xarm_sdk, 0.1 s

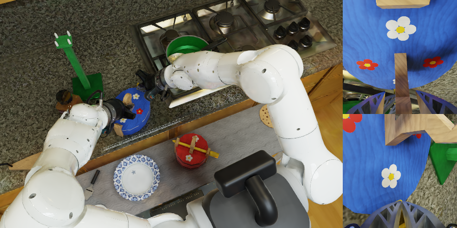R 581 61 83, 50 45 -74, 55 50 67, 0. L 525 132 100, 45 -50 -74, 75 67 1, 34. Camera 1 194 977, 42 -20 -89, -43 -90 0
right.set_servo_cartesian([580.6, 61.3, 82.5, 138.1, 0.2, 132.3])
right.set_gripper_position(0)
left.set_servo_cartesian([524.6, 131.7, 100.3, 179.4, 42.1, 131.3])
left.set_gripper_position(348)

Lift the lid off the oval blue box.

right.set_servo_cartesian([580.6, 61.2, 82.5, 138.0, 0.2, 132.2])
left.set_servo_cartesian([527.3, 128.5, 95.1, 179.4, 42.0, 131.2])
left.set_gripper_position(0)
